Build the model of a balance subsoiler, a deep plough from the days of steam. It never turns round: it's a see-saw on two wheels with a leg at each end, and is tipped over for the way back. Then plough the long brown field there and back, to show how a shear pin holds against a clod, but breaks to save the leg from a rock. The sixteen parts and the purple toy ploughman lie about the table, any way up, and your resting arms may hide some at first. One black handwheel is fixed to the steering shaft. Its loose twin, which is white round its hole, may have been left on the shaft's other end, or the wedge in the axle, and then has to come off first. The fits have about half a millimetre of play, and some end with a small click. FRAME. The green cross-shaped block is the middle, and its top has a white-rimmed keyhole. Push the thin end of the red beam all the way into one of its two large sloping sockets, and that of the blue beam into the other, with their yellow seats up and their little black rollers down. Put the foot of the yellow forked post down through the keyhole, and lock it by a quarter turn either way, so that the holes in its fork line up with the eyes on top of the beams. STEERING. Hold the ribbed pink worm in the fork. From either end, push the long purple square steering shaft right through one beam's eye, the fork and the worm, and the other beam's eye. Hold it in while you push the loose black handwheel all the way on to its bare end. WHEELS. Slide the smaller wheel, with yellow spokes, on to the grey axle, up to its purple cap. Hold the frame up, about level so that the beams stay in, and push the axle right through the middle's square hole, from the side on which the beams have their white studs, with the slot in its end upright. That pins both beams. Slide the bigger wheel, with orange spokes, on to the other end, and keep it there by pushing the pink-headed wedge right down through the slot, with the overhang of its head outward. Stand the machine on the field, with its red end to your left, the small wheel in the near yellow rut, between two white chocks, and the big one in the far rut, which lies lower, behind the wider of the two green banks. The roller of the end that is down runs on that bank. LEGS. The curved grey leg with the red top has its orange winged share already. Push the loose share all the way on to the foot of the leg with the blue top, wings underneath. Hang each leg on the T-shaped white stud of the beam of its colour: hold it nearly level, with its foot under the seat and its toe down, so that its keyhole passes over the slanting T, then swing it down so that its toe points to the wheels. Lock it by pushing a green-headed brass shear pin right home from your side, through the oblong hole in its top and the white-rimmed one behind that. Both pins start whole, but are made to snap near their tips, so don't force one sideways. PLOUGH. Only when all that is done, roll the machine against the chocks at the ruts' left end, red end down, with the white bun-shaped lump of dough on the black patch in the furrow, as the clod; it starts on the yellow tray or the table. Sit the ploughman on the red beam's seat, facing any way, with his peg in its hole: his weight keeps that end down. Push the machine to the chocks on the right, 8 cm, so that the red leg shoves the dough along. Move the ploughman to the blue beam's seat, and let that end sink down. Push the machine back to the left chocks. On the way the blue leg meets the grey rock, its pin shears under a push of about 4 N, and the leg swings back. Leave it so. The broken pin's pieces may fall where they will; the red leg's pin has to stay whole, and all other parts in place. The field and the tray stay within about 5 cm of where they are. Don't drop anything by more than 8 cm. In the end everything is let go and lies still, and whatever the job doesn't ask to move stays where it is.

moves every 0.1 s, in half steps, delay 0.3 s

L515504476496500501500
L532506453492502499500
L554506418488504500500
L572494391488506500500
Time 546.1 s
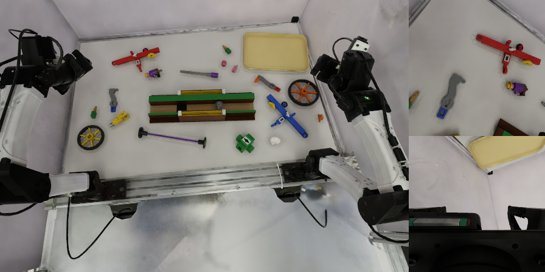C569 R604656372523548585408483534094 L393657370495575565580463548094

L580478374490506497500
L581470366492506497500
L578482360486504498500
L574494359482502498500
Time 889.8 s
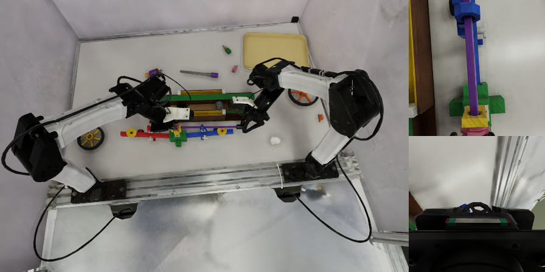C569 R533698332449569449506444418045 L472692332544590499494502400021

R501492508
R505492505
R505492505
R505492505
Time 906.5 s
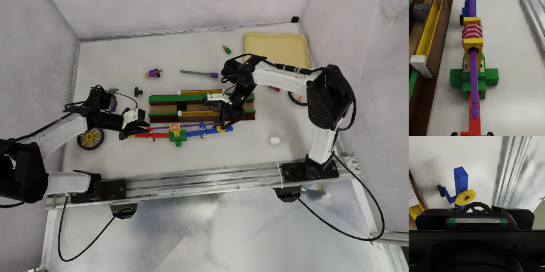C569 R513696335454572448509445417045 L447694331583556502503499400020

hold
hold
hold
hold
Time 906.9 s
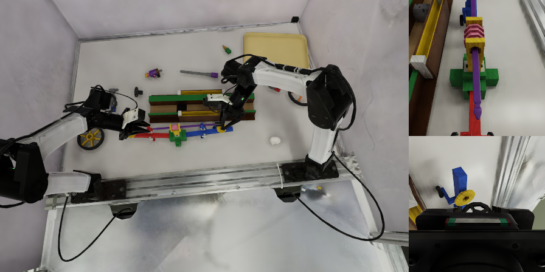C569 R514696334454571447509444418045 L447694331583556502503499400020

hold
R500496498500502500490
R497496496502504500490
R496496499
R496496501
R494496503
R494498503
R494498503
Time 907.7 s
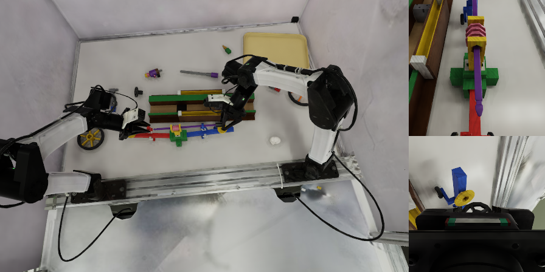C569 R514696334455571447508444418045 L447694331583556502503499400020

R492498503
R493498505
R492500503
R494500503
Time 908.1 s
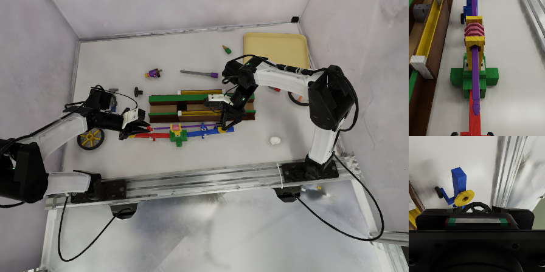C569 R514696334454571447507443418045 L447694331583556502503499400020

R494500503
R494500501
R496500501
hold
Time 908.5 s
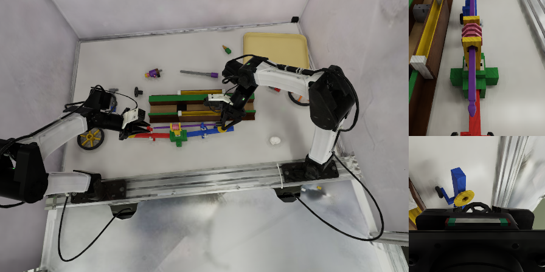C569 R514696334454572448507444417045 L447694331583556502503499400020

hold
hold
hold
R500496500
